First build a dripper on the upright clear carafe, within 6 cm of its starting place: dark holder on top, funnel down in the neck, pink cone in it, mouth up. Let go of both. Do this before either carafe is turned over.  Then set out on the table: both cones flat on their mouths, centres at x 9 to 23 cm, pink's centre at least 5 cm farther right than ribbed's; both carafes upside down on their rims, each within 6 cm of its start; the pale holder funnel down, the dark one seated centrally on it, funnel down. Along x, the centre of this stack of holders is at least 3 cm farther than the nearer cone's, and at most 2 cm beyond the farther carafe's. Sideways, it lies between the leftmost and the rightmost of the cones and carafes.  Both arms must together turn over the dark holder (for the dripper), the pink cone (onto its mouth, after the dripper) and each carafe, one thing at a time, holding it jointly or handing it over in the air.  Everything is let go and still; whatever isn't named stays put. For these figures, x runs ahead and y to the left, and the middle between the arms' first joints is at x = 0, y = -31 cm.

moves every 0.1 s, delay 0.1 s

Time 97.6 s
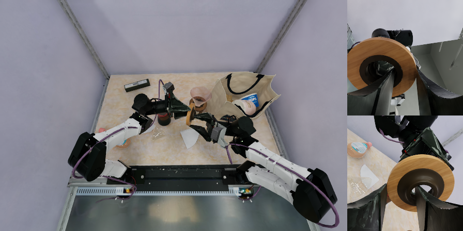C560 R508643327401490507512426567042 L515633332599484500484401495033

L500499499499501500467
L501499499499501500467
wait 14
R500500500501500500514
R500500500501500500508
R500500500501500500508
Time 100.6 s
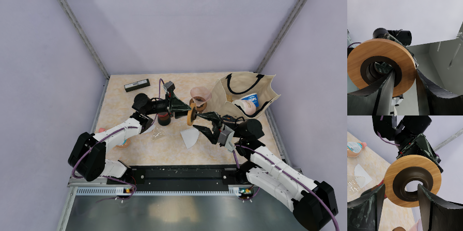C560 R515637324401487508515420558050 L516631331598483499483402496032

R523496489494505501500 L510521501503499506490
R512504494490503500500 L510520502503498506490
R510500499489505501500 L515527502505498509490
R511492505489509503500 L518531502507497511490
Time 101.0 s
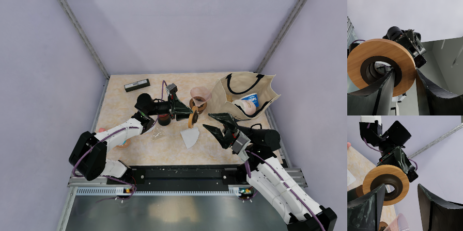C560 R523628319403480511523415548050 L518635329599488496488401495032

R511487506491511504500 L518529503508497511490
R515480505493513505500 L520533503510497513490
R518479504494514506500 L520535504512497514490
R516486506492513505500 L518533504512497513490
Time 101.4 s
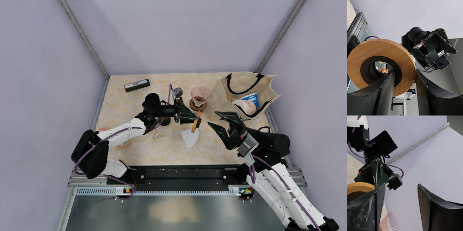C560 R528618317405474519532415542050 L523644327600499493498401490032

R519487503493514506500 L518534503513498514490
R521487501493515506500 L517534502514498515490
R520489502493514506500 L515530503514498514490
R523488499493514506500 L514528502515500514490
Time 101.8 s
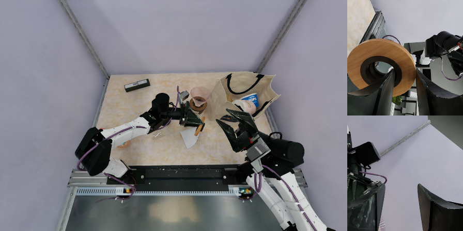C560 R534607314411465528544416533050 L529653326599513492511403480032

R526491500493515506500 L512528503515500514490
R525495500492514506500 L511526504514500514490
R525496498493513506500 L512525504516501515490
R524499500492513506500 L513524504518503517490
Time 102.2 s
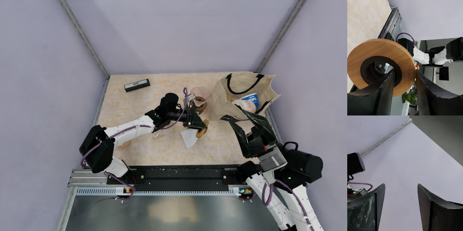C560 R542598308418456536554419523050 L533660325596526491522408469032

R516507507490509503500 L514522506520504518490
R508512511489506502500 L514522507521505519490
R501516515488502500500 L512525507521505520490
R499518516489501500500 L511527507521505521490
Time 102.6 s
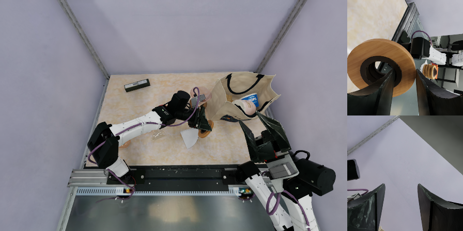C560 R548594305423451542559421516050 L539663325591541491533418453032

R499517515490501500500 L510529507520505522490
R499515513490501500500 L509530507520506522490
R498516513490501499500 L509532507520506522490
R498516513491500499500 L508533507520506523490
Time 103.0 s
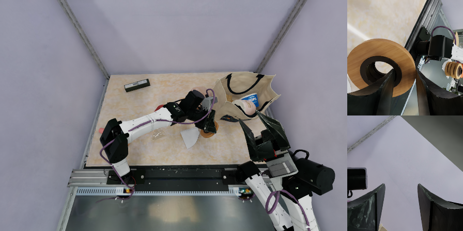C560 R548594306424452544560421517050 L544669326581558493542435437032

R498515512491500499500 L508535507519506523490
R498514511491499500500 L509536508519506523490
R498514511491500500500 L508538508519507523490
R498514511491500500500 L507539508519507523490
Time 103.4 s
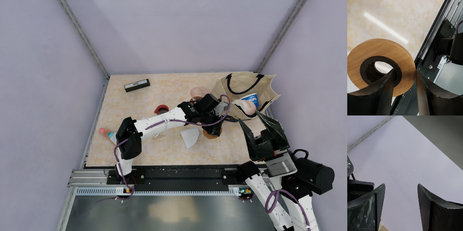C560 R548595307424452544560422517050 L551678326566575499547457423032

R498514511492500499500 L505540506519507523490
R498514511492500499500 L503540505519507523490
R498514511492500499500 L500540505519508523490
R498514511491500500500 L498540505519508523490
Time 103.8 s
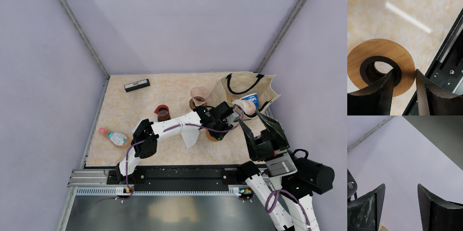C560 R548595307424452544559421517050 L555688325552585505546476414032

R498514511491500500500 L495539506516507520490
R498514511491500500500 L492535507514505517490
R497514511491499500500 L491528509511503513490
R497514511491499499500 L492521511508501508490
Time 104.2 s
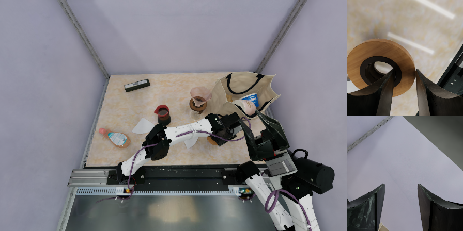C560 R548595307424452544560422517050 L557700324538592511540494409032

R497514511491499499500 L495515512506500504490
R498514511491500499500 L496513511505500502490
R498513511492500500500 L496515510504500502490
R498513510492500500500 L495516509504499502490
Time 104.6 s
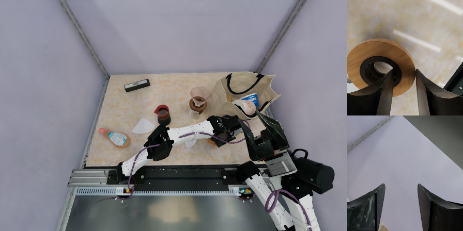C560 R548595307424452544559421517050 L556703324535593514539499408032

R497513510492499500500 L495516509503499502490
R497513510492499499500 L495516509503499502490
R497513510492500499500 L495516509503499502490
R498513511492500499500 L495515508503499502490
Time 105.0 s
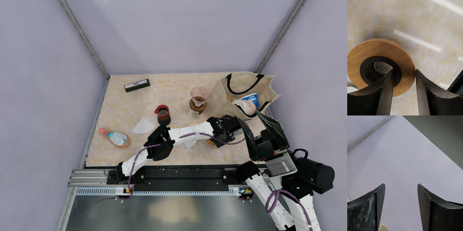C560 R548595307424452544560422517050 L556705325535593514539499408032

R498513511492500500500 L495513508503499503490
R498513511491500500500 L494511508503499503490
R497513510491499500500 L495510508503499502490
R497514510492499499500 L495509508503499502490
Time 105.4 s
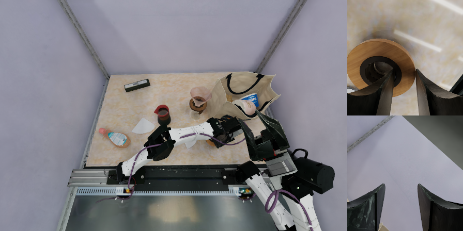C560 R548595307424452544560422517050 L556707325535593514539499408032

R497514510492499499500 L495508508503499502490
R497514511491500499500 L494508508503499503490
R498514511491500499500 L493508508503499503490
R498514511491500499500 L493508507502499503490
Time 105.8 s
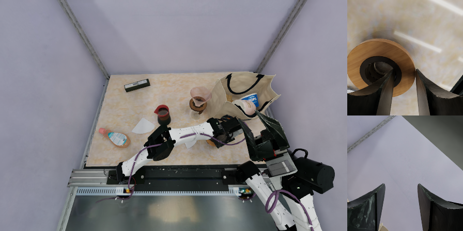C560 R548595307424452544560422517050 L557707325536592514539499408032

R498513511492500500500 L493508507502499503490
R497513510492500500500 L493508507502499503490
R497513510492499500500 L493508507502499503490
R497513510492499499500 L493508507502499503490
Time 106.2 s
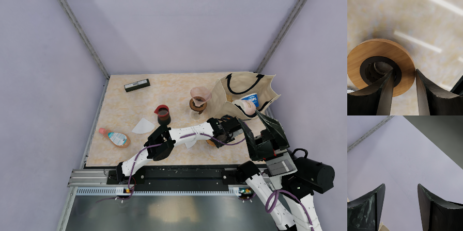C560 R548595307424452545560422517050 L557707325536592515539500408032

R497513510492499499500 L494508506502499503490
R497513510492500499500 L495507504
R497513510492500499500 L497506503
R497513510492500499500 L498504502
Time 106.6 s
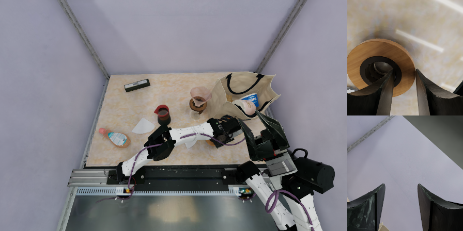C560 R548595307424452544560422517050 L556708326534593516539501408032

R497513510492499499500 L498503501
R497513510492499500500 L498503501
R497513510492499500500 L498503501
R497513510492499499500 L498503501
R497513510492500499500 L498503501
R497513510492499499500 L499502501
R497513510492499499500
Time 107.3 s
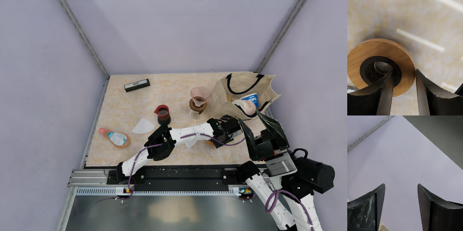C560 R548595307424452544560422517050 L555709326533593516539502408032

R497513510492499500500
R497513511492500499500
R498514511491500499500
R498514511491500499500
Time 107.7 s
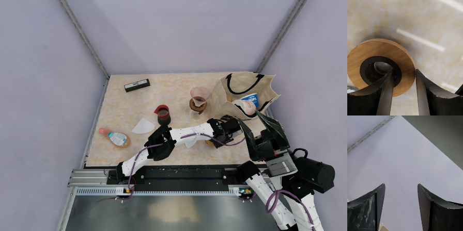C560 R548595307424452544560422517050 L555709326533593516539502408032

R497514511491500499500
R497513510492500499500
R497513510492500499500
R497513510492500499500
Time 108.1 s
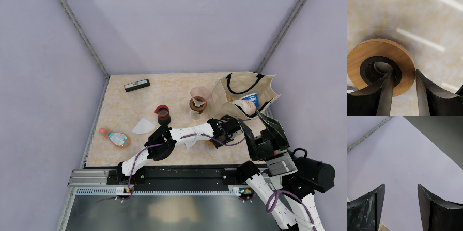C560 R548595307424452544560422517050 L555709326533593516539502408032

R497513510492500499500 L500499501500500499515
R497513510492499499500 L500499501500500499515
R497513510492499499500 L500499501500500499514
R497513510492499499500
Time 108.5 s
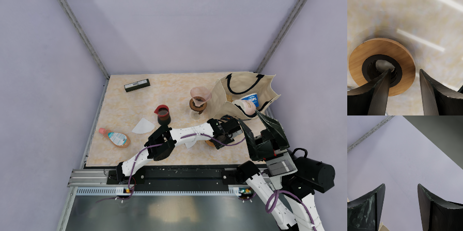C560 R548595307424452544560422517050 L556709326533593517539502408044

R497513510492500499500
R497513510492500499500 L498499500
R497512510492500499500 L499498500
R497511508493499500500 L500497500
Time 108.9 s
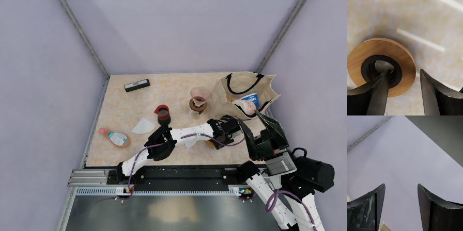C560 R548596307424453545560422518050 L555710326533593516539502408045

R497510508494499500500 L500496500
R497510507494499500500 L500492500
R497510507494499500500 L500487500
R497510507494499500500 L499478500
R497510508494499500500 L499470499
R497510507494499500500 L499458502502501498500
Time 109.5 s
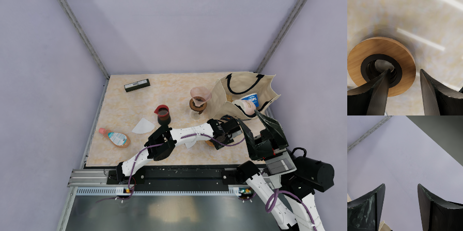C560 R548596308424453546560422518050 L555709326532593516539502408045

R497510507494499499500 L499450505503501497500
R497510507494499499500 L495443513507502495500
R497509507494499499500 L493435520510503493500
R497508506495499500500 L489425528515504491500
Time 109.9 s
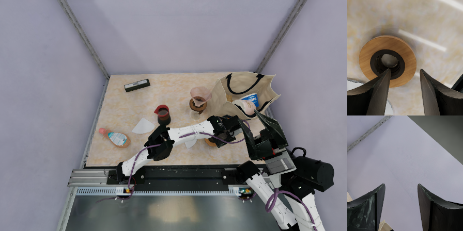C560 R548596308424454546560422519050 L555702327534592518537504407045

R498507506496499500500 L488416534518504489500
R498507506496499500500 L490432525515503491500
R498507506496500499500 L489435524515503491500
R498507506496500499500 L488439524516503492500
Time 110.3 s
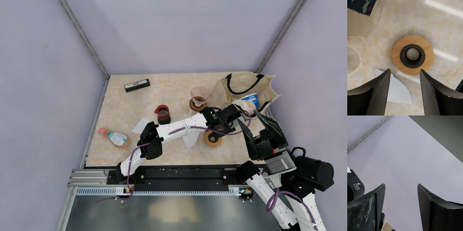C560 R548597308424454546560423520050 L553684336541586529535514408045

R498507506496500499500 L483437527518503492500
R498507506497500499500 L480428530520502491500
R498506505497500499500 L477421531522502490500
R498506505497500499500 L477417530523502490500
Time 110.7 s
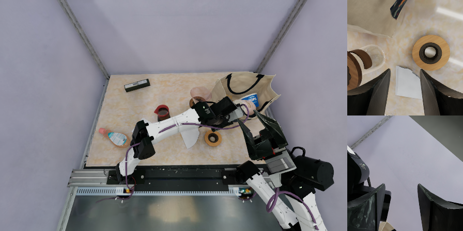C560 R548597308424454546560423521050 L548670343546580539533526409045

R498507505497500499500 L474424530523501491500
R497507505497500499500 L472431532523500492500
R497507505497500499500 L479454527518500494500
R497507505497500499500 L487470521513500495500
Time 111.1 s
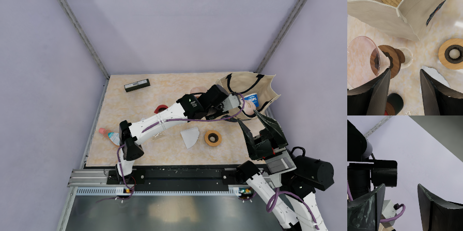C560 R548597308424454546560423521050 L541652352551568553534541415045

R497507505497500499500 L496483514508500495500
R497507505497500499500 L500489509505500496500
R497507505497500499500 L500489508504500495500
R497506505497499499500 L500487509504500494500
